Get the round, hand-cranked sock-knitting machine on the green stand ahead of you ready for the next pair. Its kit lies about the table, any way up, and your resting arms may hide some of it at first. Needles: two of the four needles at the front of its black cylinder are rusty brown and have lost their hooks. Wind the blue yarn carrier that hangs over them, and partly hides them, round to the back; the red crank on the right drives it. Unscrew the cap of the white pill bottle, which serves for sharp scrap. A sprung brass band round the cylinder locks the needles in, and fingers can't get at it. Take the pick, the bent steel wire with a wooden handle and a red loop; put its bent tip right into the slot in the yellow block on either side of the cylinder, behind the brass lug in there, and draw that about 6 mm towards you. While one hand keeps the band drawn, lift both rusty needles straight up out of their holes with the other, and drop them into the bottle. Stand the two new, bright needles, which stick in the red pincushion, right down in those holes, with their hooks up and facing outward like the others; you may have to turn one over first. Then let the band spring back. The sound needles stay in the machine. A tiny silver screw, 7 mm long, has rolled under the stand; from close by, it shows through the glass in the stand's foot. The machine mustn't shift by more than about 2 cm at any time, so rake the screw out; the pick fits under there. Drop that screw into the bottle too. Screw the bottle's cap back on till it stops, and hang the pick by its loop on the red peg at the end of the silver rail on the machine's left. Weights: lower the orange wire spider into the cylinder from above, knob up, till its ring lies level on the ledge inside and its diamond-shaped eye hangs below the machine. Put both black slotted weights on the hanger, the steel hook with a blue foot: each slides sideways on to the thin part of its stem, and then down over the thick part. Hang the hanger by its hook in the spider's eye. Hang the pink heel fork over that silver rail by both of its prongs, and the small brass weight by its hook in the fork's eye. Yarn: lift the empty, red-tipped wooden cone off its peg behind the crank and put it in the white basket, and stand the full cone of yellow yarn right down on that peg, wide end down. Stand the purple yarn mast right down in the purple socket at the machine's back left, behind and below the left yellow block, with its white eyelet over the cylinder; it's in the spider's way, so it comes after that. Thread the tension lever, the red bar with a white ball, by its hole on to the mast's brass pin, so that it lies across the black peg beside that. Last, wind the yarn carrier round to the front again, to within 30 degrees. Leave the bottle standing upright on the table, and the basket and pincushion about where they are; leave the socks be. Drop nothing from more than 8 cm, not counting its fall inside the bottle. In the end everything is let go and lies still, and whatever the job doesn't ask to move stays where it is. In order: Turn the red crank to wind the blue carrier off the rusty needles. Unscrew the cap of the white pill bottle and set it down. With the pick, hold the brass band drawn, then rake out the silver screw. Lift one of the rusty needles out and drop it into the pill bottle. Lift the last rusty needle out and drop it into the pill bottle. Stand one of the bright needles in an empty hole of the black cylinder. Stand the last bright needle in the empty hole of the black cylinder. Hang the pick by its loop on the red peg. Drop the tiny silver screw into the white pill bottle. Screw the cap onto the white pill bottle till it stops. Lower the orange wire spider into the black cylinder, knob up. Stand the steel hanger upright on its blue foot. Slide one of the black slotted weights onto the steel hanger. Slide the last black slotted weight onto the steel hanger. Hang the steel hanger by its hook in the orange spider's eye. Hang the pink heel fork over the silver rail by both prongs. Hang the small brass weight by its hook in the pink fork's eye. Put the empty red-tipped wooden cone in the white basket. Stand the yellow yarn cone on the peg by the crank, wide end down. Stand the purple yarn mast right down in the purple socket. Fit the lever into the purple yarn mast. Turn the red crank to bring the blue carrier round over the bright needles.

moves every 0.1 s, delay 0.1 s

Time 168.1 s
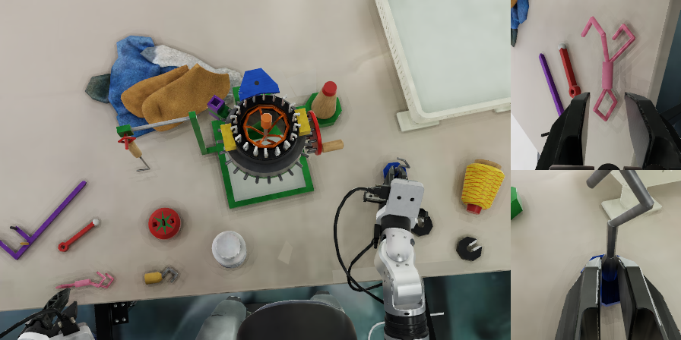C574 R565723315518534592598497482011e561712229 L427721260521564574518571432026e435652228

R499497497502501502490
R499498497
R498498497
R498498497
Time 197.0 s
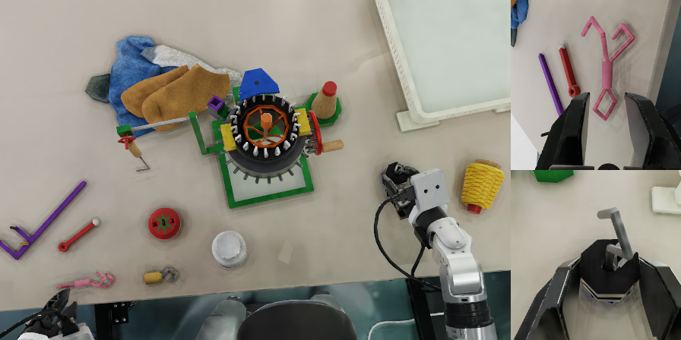C574 R564724314469549581594500535041e581700232 L427721260521565573518571432026e435652228

R500500500500500500509
hold
hold
hold
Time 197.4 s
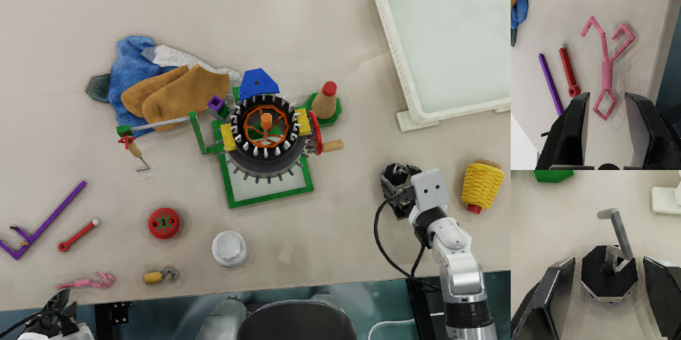C574 R564724314469549582594500535050e581700231 L427721260521565573518571432026e435652228

R502495492
R504492485
R505488483
R503486488
R502488491508498503500
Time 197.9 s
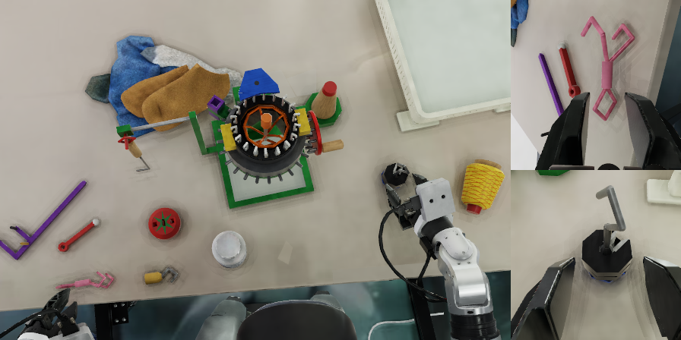C574 R566722308470549582594500535050e582699227 L427721260521565573518571432026e435652228

R502490492515496505500
R502491496520496507500
R504493500521496506500
R503496500521495506500
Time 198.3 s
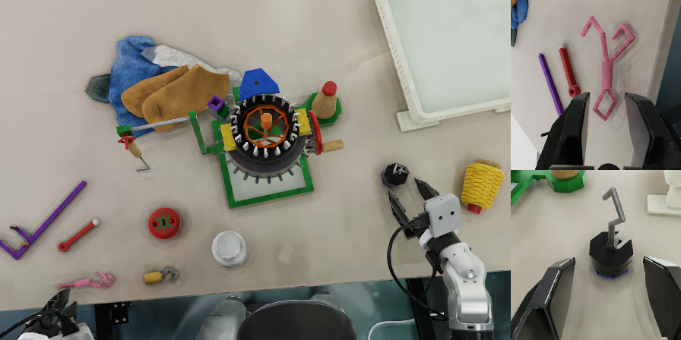C574 R566720306462530588592502539050e579701222 L427721260521565573518571432026e435652228

R504499498521495506500
R504500496519495505500
R504501495516496505500
R505502495514497504500
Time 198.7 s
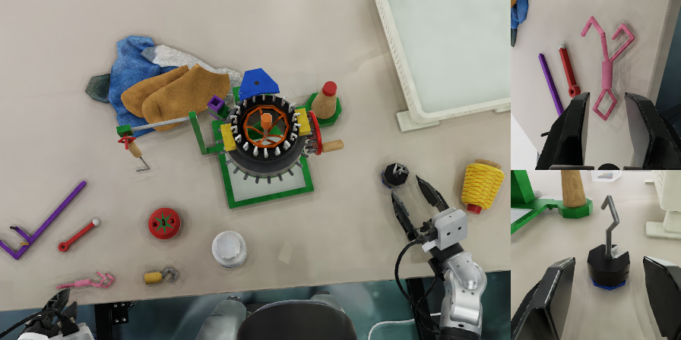C574 R568720306456507589590500544050e574705222 L427721260521565573518571432026e435652228

R504501496508498502500
R503500497504499501500
hold
hold
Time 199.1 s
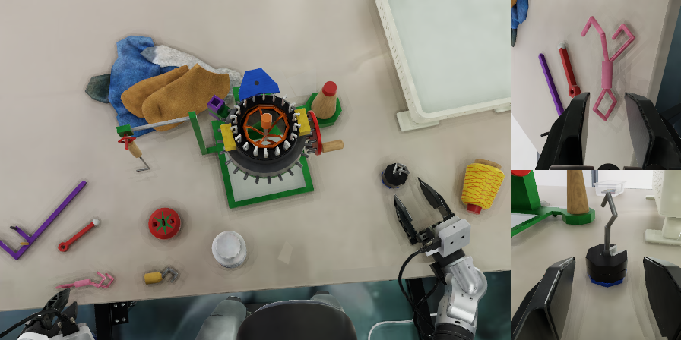C574 R569721305454500589589498546050e572707224 L427721260521565573518571432026e435652228

hold
hold
hold
hold
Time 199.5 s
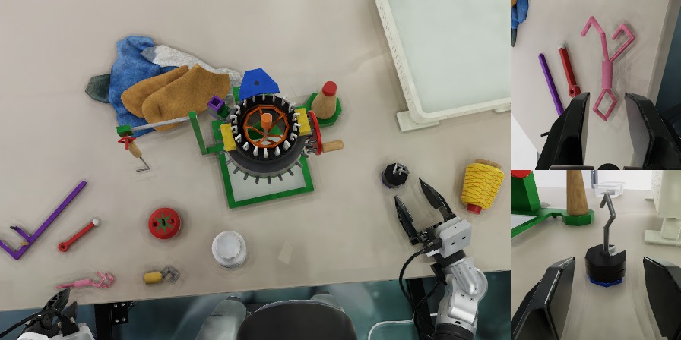C574 R569720305454499589589499546050e572707224 L427721260521565573518571432026e435652228

hold
hold
R497500505500500500471
R494500510500500500471
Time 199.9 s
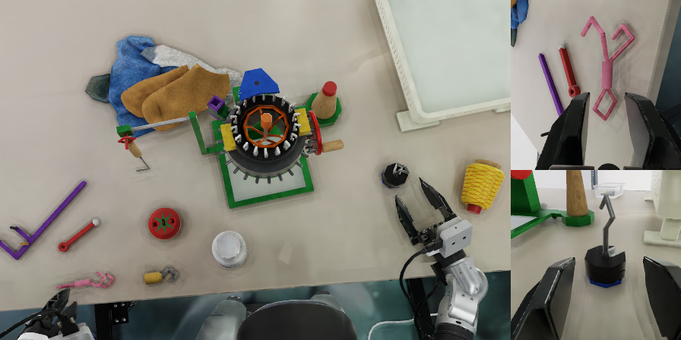C574 R568720305454498589589499546038e572707225 L427721260521565573518571432026e435652228

R493501514499500500483
R493504513
R494505510
R495504508
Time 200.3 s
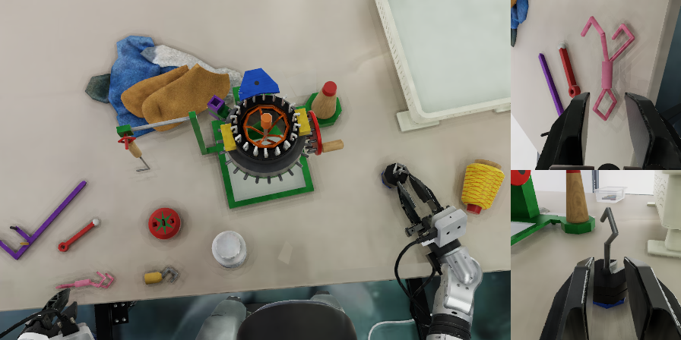C574 R566719310454498589589499546021e572707228 L427721260521565573518571432026e435652228

R495504508
R495504508
R495504508
R495504507
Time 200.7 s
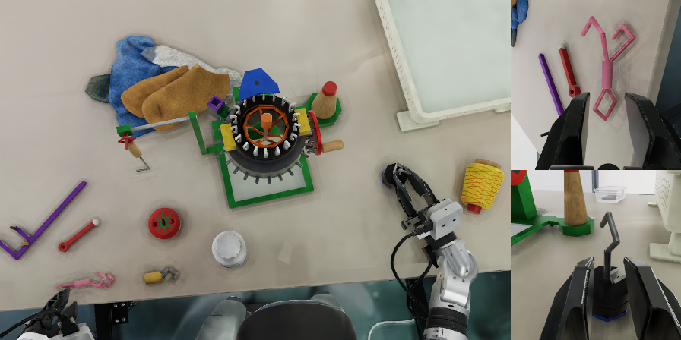C574 R565719312454498589589499546021e571708230 L427721260521565573518571432026e435652228

R496504505
R497504502
R498503501
R498503501
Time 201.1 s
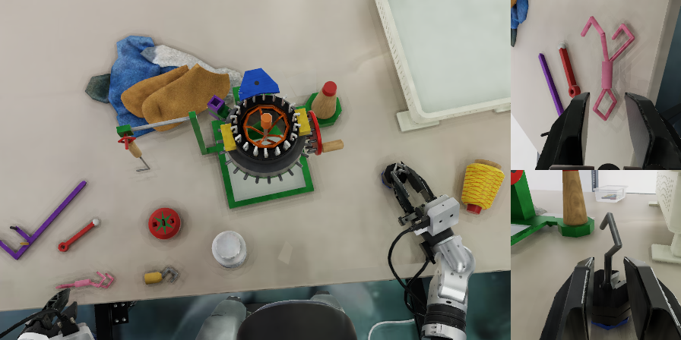C574 R564720314454498589589499546021e571708231 L427721260521565573518571432026e435652228

R498503501
R498503501
R499502500
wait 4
R500500500500500500479
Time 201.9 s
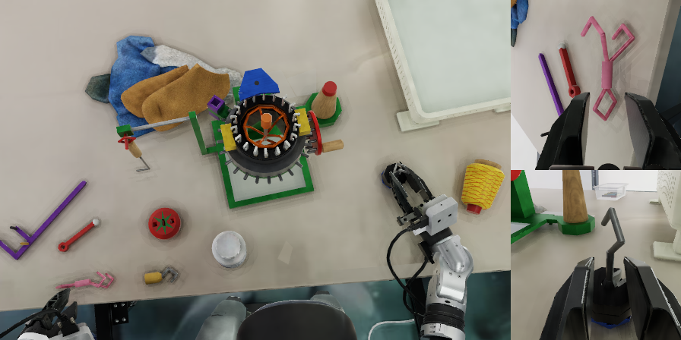C574 R564720314454499589589499546021e571708231 L427721260521565573518571432026e435652228

R500500500500500500479
R500500500500500500492
hold
hold
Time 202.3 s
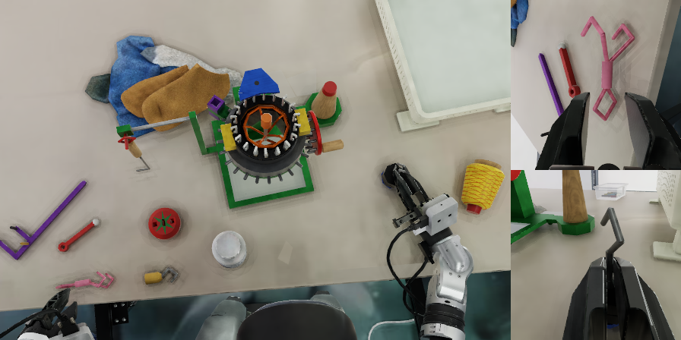C574 R564720314454499589589499546005e572707231 L427721260521565573518571432026e435652228

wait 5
Re512493499
Re524484500
Re531477503
Re529475508
Re528472514
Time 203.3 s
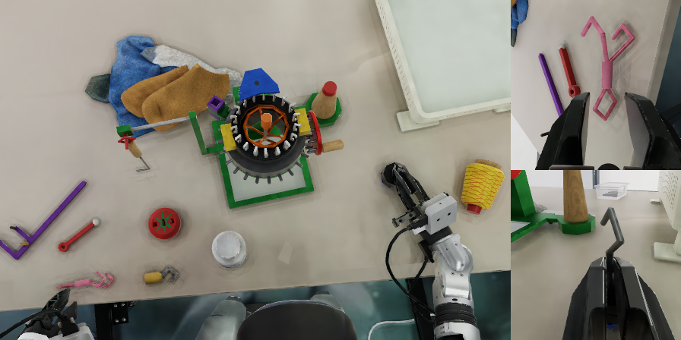C574 R563720314453499588588499547005e579702233 L427721260521565573518571432026e435652228

R505501499e526469521
R511501498500504500496e520473519
R515502498499506499496
R517503498498506498496
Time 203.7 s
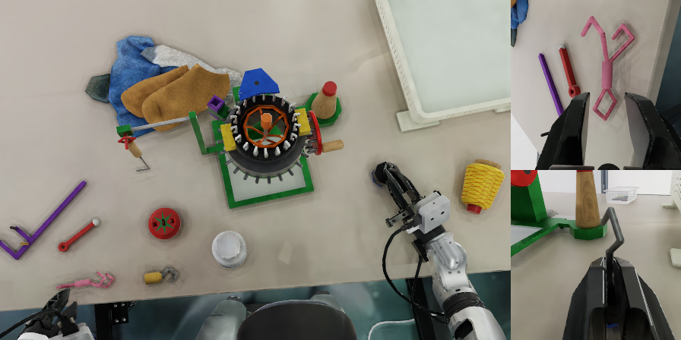C574 R560720313451497587587501549005e584696238 L427721260521565573518571432026e435652228

R515501500499504497496
R510500500500503498496
R505500500
R500502499
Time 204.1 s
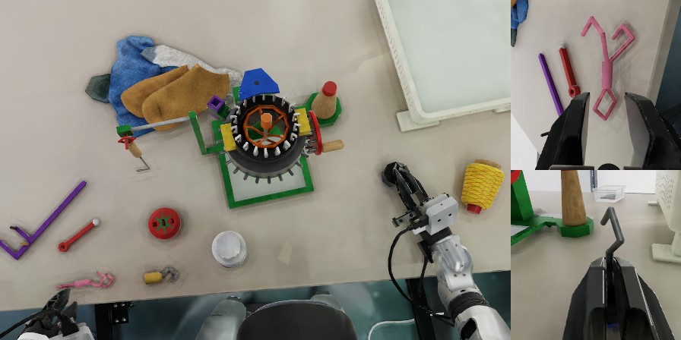C574 R564720314455498589589499545005e585694238 L427721260521565573518571432026e435652228

R499503499
R500502499
hold
hold
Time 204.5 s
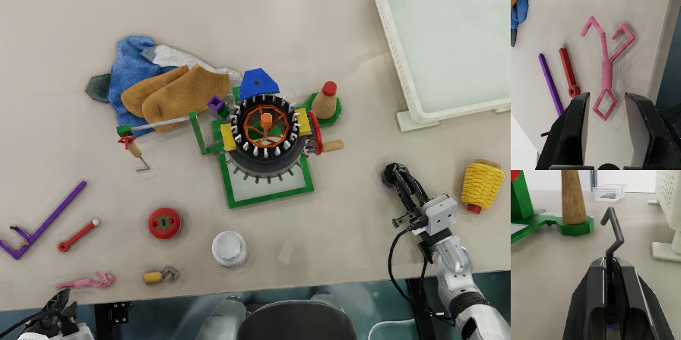C574 R564720314455498589589499545005e586694239 L427721260521565573518571432026e435652228

hold
hold
R495487498
R491473496500501500496
R475475493500503501496
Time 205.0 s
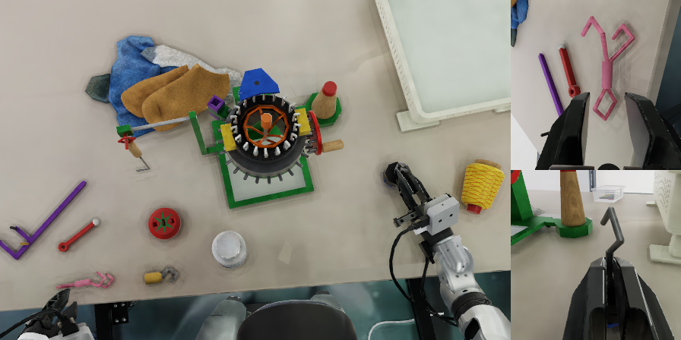C574 R565716314457498590590498543005e587692238 L427721260521565573518571432026e435652228

R461486491500504502496
R456492490501504501496
R457493491501505500496
R456494494502506500496
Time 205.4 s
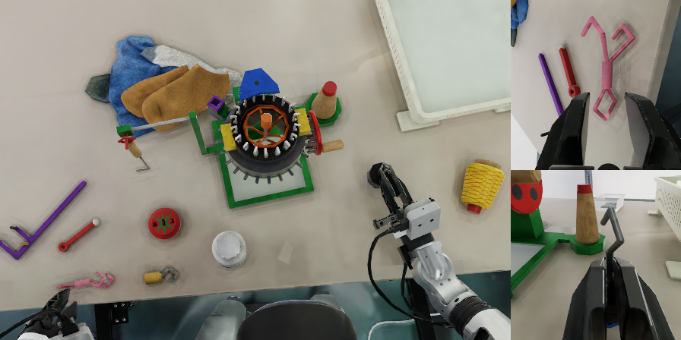C574 R553711311463497593593499537005e589689237 L427721260521565573518571432026e435652228

R455494495502505499496
R455493498502505499496
R455494499502505498496
R456495499502505499496
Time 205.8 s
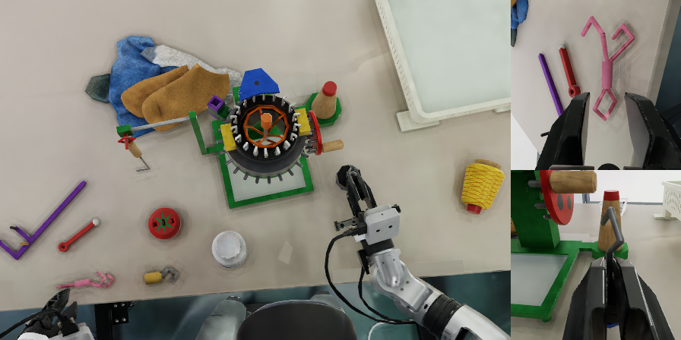C574 R538710310471496596596500529005e583696240 L427721260521565573518571432026e435652228

R457495501502506498496
R457495503502506498496
R460496504502505498496
R473497502502503497496
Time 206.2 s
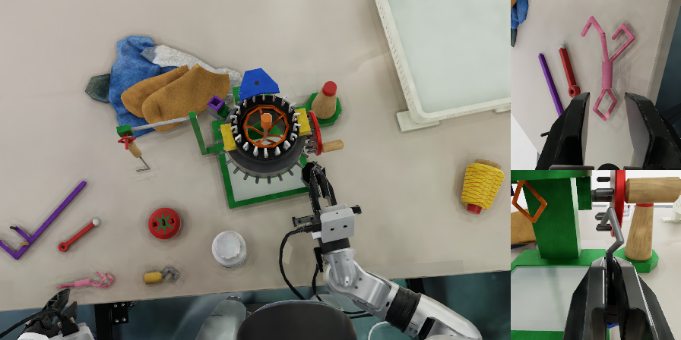C574 R523708311479495598598499521005e574704244 L427721260521565573518571432026e435652228

R479499503502503497496
R480498504502503498496
R478497504502502500496
R482497503
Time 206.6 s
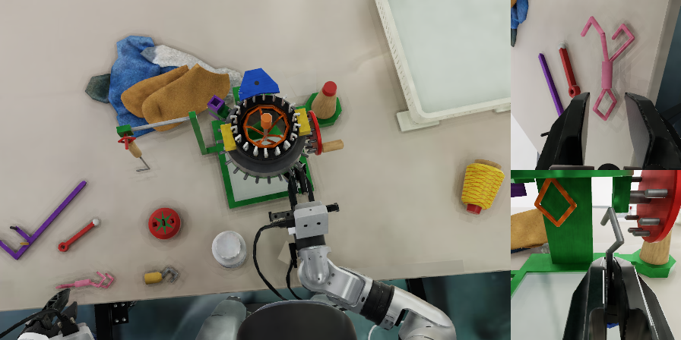C574 R517709313483495598599497517005e566707247 L427721260521565573518571432026e435652228

R484496502502501499496
R485495501
R486495501503501500496
R487495501
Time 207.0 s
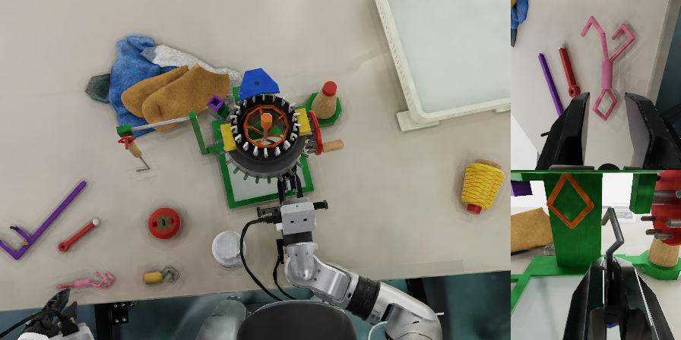C574 R514710315485495599599496514005e562708249 L427721260521565573518571432026e435652228

R486495500
R487494500
R489494499
R491493498
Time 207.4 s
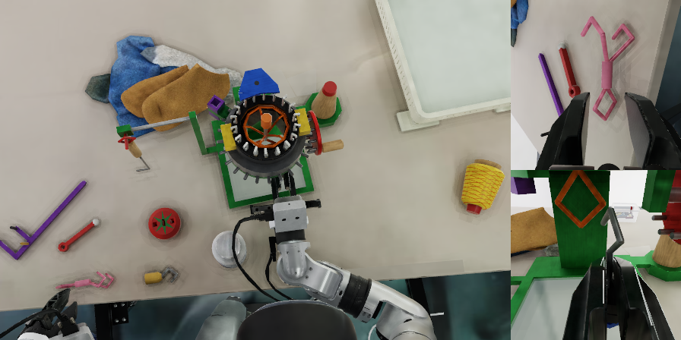C574 R512710316486495599599496513005e559709250 L427721260521565573518571432026e435652228

R492493497
R492492497
R492492497
R492493497
R494494498
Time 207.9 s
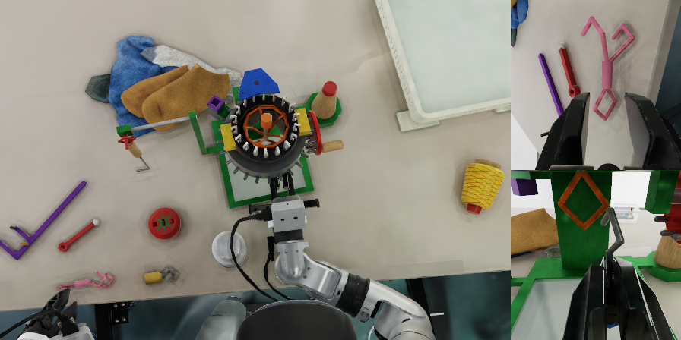C574 R511709315486493599599496514005e559709250 L427721260521565573518571432026e435652228

R496496499
R498498499
hold
hold
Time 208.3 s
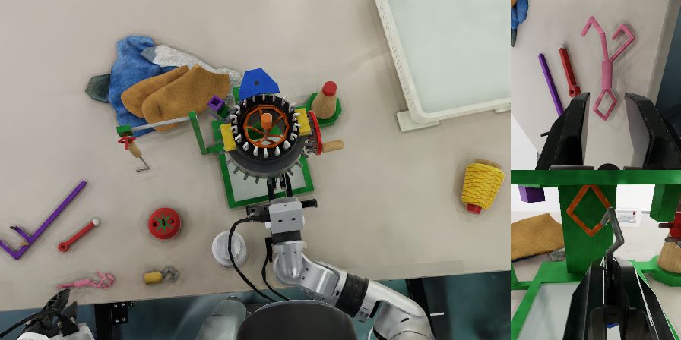C574 R510708315485492599599496514005e558709250 L427721260521565573518571432026e435652228

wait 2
R497499504500499500496
R494498509499497500496
R493499512
R495502514
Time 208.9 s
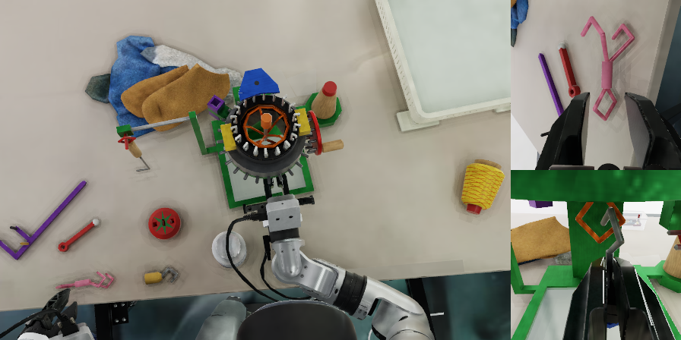C574 R508707317482492598598496517005e557708252 L427721260521565573518571432026e435652228

R496505513
R498507511
R500506507
R500505506
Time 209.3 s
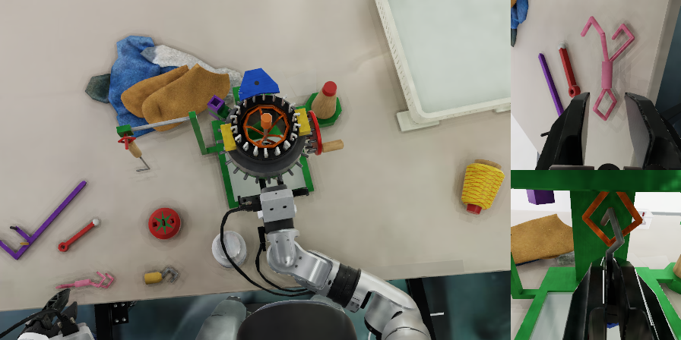C574 R506709320482493598598496518005e555708253 L427721260521565573518571432026e435652228

R500505506
R500505506
R501506504
R501506503
